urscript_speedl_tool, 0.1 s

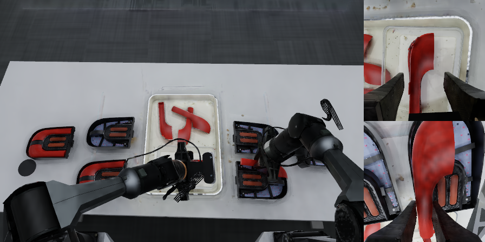R 220 762 227, -27 96 -9, -11 -12 -99, 21. L 13 769 206, 27 92 28, 4 28 -96, 54. Camera 856, -1 90 43, 100 2 0

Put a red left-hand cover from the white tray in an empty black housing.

speedl(in_tool([0.000, 0.000, 0.000, 0.00, 0.00, 0.00]), a=5) # right
rq_move(255) # right
speedl(in_tool([0.006, 0.000, -0.001, 0.00, 0.00, 0.00]), a=5) # left
rq_move(114) # left
